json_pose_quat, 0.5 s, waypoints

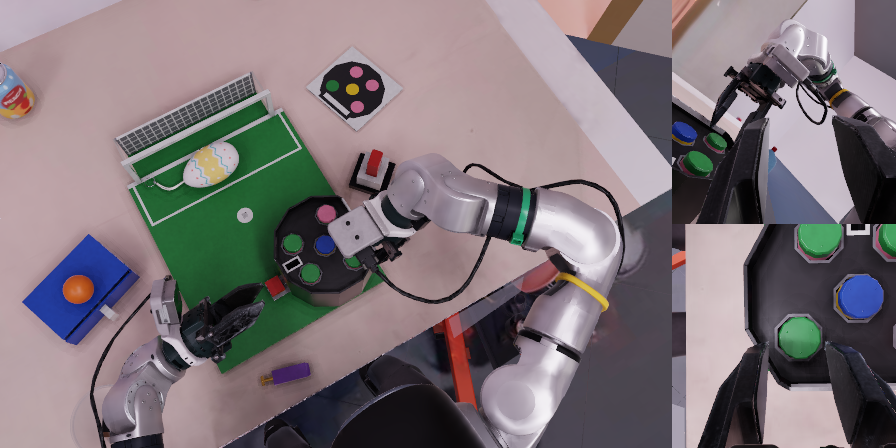R 267 -112 120, -1 47 -88, 100 0 -1, 33. L 270 44 190, -1 -94 33, -70 24 68, 35. Camera 93 36 915, 27 -17 -95, -52 -85 0
{"right": {"position": [0.267, -0.112, 0.120], "rotation": [0.174, -0.686, -0.686, -0.168], "gripper": 0.033}, "left": {"position": [0.270, 0.044, 0.190], "rotation": [0.757, 0.535, -0.221, 0.303], "gripper": 0.035}}

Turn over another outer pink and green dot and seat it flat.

{"right": {"position": [0.281, -0.076, 0.147], "rotation": [0.168, -0.684, -0.689, -0.171]}, "left": {"position": [0.269, 0.044, 0.192], "rotation": [0.759, 0.532, -0.221, 0.303], "gripper": 0.037}}
